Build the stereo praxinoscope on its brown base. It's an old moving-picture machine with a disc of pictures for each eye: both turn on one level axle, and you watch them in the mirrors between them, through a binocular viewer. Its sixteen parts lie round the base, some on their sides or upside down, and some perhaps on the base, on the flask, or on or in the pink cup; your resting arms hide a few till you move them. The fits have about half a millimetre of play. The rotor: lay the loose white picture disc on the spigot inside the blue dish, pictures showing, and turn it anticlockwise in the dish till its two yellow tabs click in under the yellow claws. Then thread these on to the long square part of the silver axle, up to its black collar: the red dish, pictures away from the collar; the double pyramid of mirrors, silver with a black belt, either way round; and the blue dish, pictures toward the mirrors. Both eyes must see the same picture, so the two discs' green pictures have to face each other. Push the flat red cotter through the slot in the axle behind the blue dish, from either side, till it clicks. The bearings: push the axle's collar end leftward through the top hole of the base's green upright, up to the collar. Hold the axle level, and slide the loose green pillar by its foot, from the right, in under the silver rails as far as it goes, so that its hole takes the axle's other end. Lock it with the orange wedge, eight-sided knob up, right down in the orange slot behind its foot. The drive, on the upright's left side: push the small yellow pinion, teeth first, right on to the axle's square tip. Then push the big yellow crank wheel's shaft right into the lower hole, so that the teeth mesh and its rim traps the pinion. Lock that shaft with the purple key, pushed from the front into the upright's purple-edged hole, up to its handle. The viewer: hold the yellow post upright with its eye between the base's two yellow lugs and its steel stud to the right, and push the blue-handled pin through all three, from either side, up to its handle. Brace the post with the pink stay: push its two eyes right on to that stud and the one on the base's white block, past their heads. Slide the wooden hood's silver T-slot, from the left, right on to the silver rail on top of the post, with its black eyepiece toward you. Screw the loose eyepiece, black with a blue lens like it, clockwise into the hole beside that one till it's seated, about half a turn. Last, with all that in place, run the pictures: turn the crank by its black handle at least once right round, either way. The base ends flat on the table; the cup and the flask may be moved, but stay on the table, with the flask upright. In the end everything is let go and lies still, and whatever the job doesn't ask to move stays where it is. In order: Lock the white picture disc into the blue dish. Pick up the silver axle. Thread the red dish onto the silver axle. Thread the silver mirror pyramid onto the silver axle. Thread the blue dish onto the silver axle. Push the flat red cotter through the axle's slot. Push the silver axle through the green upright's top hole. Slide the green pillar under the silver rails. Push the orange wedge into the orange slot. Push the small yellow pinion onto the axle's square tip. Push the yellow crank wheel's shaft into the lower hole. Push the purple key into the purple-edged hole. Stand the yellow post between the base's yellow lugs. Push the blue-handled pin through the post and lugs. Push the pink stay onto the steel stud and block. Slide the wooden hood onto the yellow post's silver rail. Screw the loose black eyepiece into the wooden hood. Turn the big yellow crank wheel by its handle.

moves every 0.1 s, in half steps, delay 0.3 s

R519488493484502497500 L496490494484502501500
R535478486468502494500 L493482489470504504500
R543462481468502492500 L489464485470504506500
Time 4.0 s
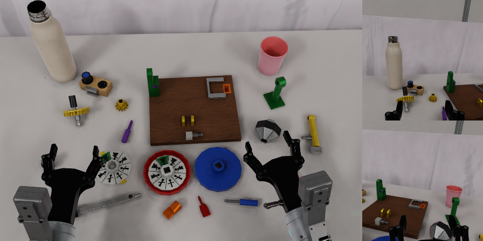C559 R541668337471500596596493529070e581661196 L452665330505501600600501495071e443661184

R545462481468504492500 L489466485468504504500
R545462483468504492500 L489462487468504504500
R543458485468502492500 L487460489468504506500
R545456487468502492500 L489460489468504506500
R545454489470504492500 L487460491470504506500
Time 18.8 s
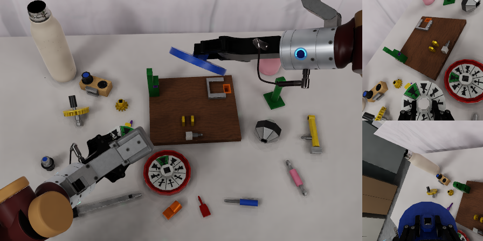C559 R508628355418547533557573537024e599619267 L474673334533561572548555431026e398615229

L522476501525524516490
Re514476501 L522478501523522516490
Re514474503 L522478501523520516490
R504500502 L522476503525520516490
L524476504527520518490
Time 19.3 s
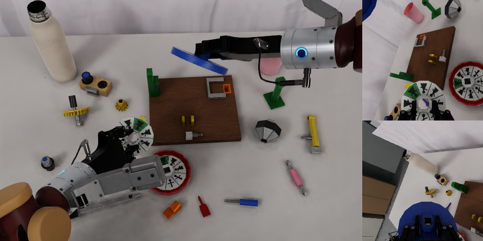C559 R507628355418546533556574537024e600617267 L479666335541550576523575438026e398612229

L522476505527518518490
L524478504527518516490
L524478506527518516490
Re510482501 L524478506527516518490
Re512480501 L522476507527514518490
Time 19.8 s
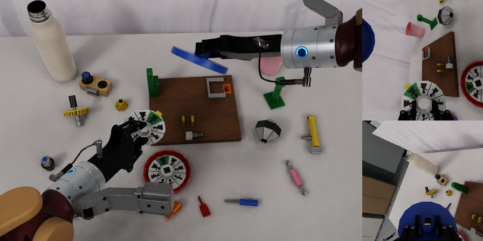C559 R508628355418547533557573537024e601614267 L485660336548538579499590457026e398611230

R504502500 L524478506527516518490
L524478506529514518490
L522478507531512516490e508512507
L522480507531512516490e508514507
L520480507529512518490
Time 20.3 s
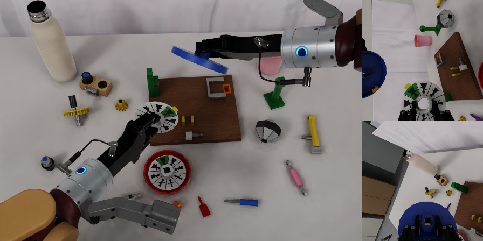C559 R508628356418547534557573537024e603612267 L491654338555526580479596483026e399612232

L520480507529510518490
Re506484502 L520480507531508516490
Re506484502 L520482507531508516490
L518482507531508518490
L515480509531506518490
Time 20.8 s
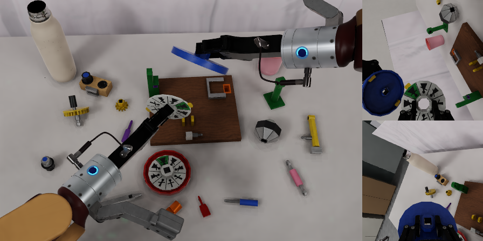C559 R508628355418546533557574537024e603612267 L497648339560512579463592514026e401613235

L515482509533506516490
L515482509533504516490
L513486509531502516490
L513484509533502516490
L511486511533502516490
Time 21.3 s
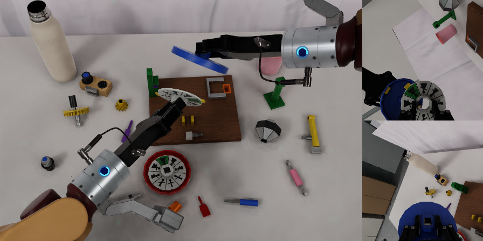C559 R508628355418547534557573537024e604610267 L501643341563499577450576542026e404614239

Re504488500 L511486511533502516490
Re504486502 L509488509533500516490
L507490509533500516490e515518511
L507490511533498514490e517518511
L503488514520498507490
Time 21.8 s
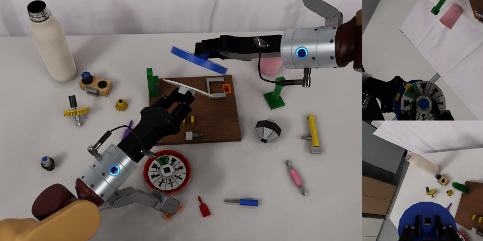C559 R508628355418547534557573537024e604609268 L504639343566486574441551563026e407616243

L505492512
L507490513
L509488511
L507486511
L505486510
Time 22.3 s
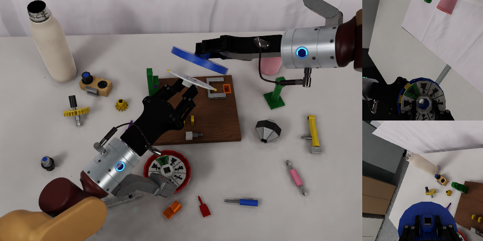C559 R508628355418547534557573537024e604609268 L506637346567480571438537569026e410617246

L503490508
L502494504
hold
hold
hold
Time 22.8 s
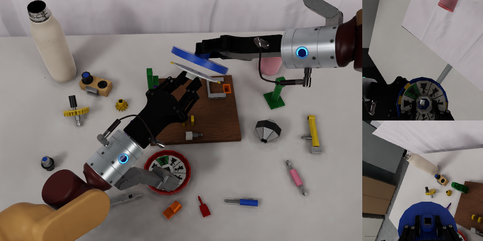C559 R508628355418547534557573537024e604609268 L507635347567480571438536569026e411617247

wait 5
L500498500500498498490
L500494504
L504494504
L506494506
L504494506
L502492506
L501494508
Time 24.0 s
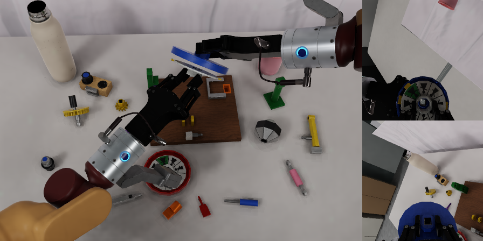C559 R508628355418547534557573537024e604609268 L507634348566479572438537569026e411617247

L501494508
L502494506
L502494506
L502494506
L501494508
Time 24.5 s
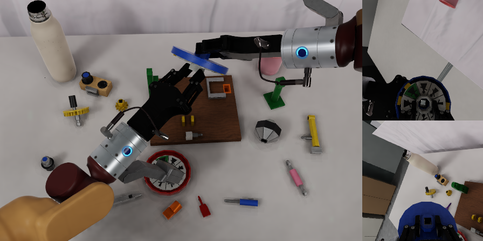C559 R508628355418547534557573537024e604609268 L508632350566479572438537569026e412617249

L503494508
L502496504
hold
hold
hold
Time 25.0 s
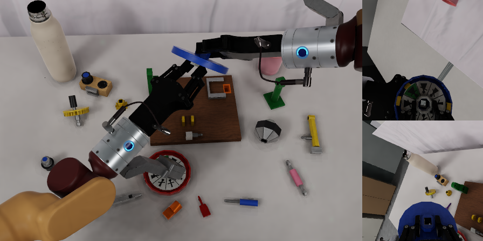C559 R508628356418547534557573537024e604609268 L509631351566479572437537569026e413617249

R498500500504494506490 L500500500496506494490
R498500498507488513490 L500500500493512487490
R500504498505486514490 L500504500491514485490
R500504498505486516490 L500504500491514485490
R498504500507486517490 L498504502491514485490
R498506500507486515490 L498506502489514485490
R498506500505488510490 L498504502493510489490
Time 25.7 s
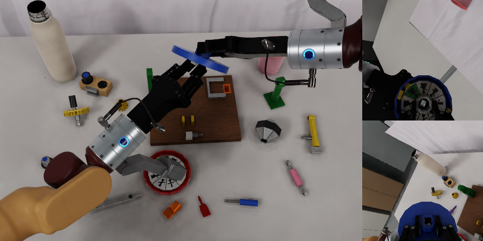C559 R508627355411536528545576547024e604610268 L509630351571475566449547572026e414618250

R498506500503492508490 L498504502497506492490
R498504500504494506490 L498502502497506492490
R498504500504494506490 L500502502494506494490
hold
hold
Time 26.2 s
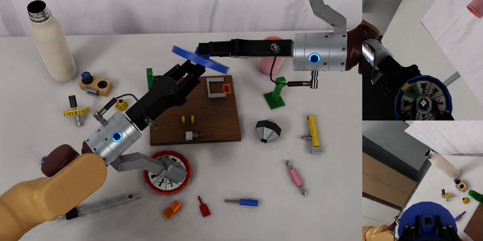C559 R508627355405525520532577555024e602611269 L509630351575472560462556574026e416620250

hold
hold
L498500500500500498515
L498500500500500498515
L500500500500500500512
hold
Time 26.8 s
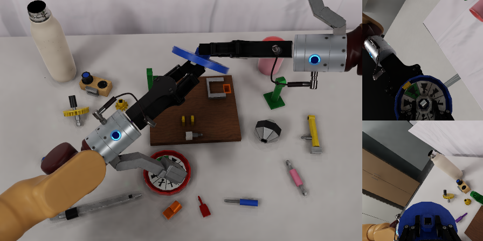C559 R508627355405524519530577556024e601611269 L509631351575472560464558573027e416621251

hold
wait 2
R525484492506506496490 L494502494
R547468483515512491490 L487506489
R555460484517512491490 L481510489
R558468476519514491490 L477514488
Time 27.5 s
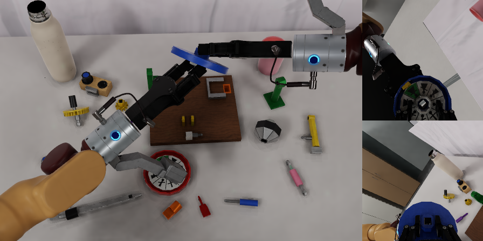C559 R509627354405525520532576557024e604611267 L509630351575471559464558573039e416621250

R562480470523518488490 L479514483
R548490477515512491490 L485512489
R542504473517512489490 L487514491484502497500
R550518467521516485490 L487512491468504492500
R538514475513510491490 L490508493480502495500
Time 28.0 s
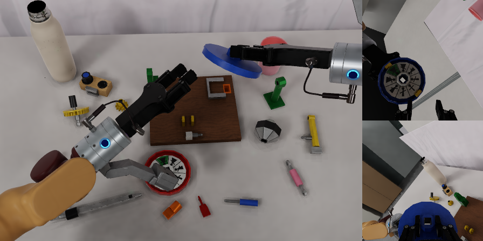C559 R522621349412529536547562563024e619610255 L504632348575471560464557573039e412620247

R530524476513510489490 L491504491482500495500
R536538472519514483490 L484510493472500492500
R530536474511510489490 L488508493478502495500
R522546473509510489490e517508459 L488508493480502495500
R522556473515514485490e517508455 L484508493474500492500
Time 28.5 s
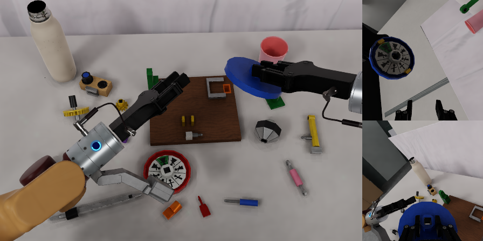C559 R532626342421532552561544566024e627609243 L501633346574480564470575558039e408618244

R518552473511512487490 L484508493478500493500
R514556475511510487490 L487508491478500493500
R510564477513512485490 L482512493474498492500
R508570474509512485490 L483510491476500494500
R500568478509510485490 L483510491478500493500
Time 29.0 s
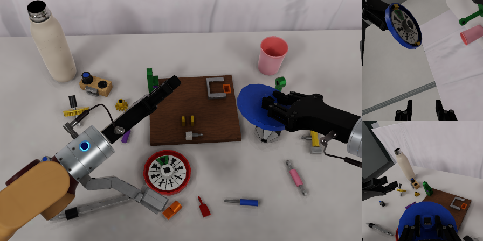C559 R536638337431534563572528564024e632610234 L498635345573488567475587542039e405616240

R497570482511510485490 L480508493476498492500
R491570479509510487490 L480512493476498492500
R485570483507510486490 L480510493478496493500
R479570487507508486490 L478512493476496492500
R479568491507508488490 L481512491477498490500
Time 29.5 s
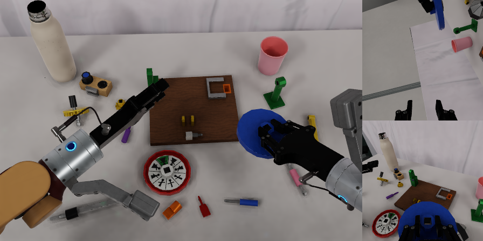C559 R537656333444536574581509557024e631614232 L493637343572497569482596522039e401613235

R476568494502504494490 L478512493477496490500
R470566498 L478514493476496492500
R472562502e470548506 L479512491478496493500
R466560506e463552508 L478510493478494493500e492500477
R461558509 L478510493477494490500e492500477
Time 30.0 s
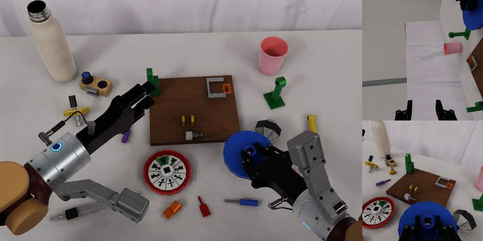C559 R531673331450537578584499554024e625624235 L488639341570507571490599501039e398611231

R461552511 L479512491479494491500
R480530507 L473514490475492490500
R496510502 L469516490469490488500
R506500502 L465516490469490486500
R504500502 L465514490469488486500
